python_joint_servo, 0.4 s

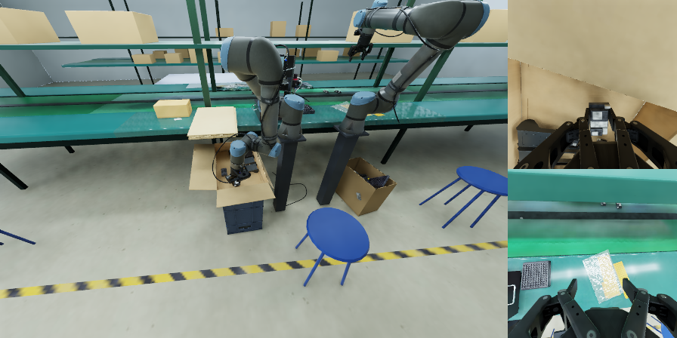R joints -90 -64 -112 -75 84 3, 388 -379 1097, 33 -13 -94, -9 -99 10, 88. L joints 50 -139 -136 -2 79 298, -153 587 523, 19 8 -98, -38 93 0, 39. Camera -926 608 1254, 77 -13 -63, -17 -99 0
right.servo_j([-1.565, -1.125, -1.955, -1.318, 1.461, 0.059])
right.gripper.move(0.088)
left.servo_j([0.868, -2.429, -2.365, -0.041, 1.372, 5.203])
left.gripper.move(0.039)

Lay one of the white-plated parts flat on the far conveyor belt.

right.servo_j([-2.002, -1.401, -1.958, -1.232, 1.458, -0.285])
left.gripper.move(0.000)
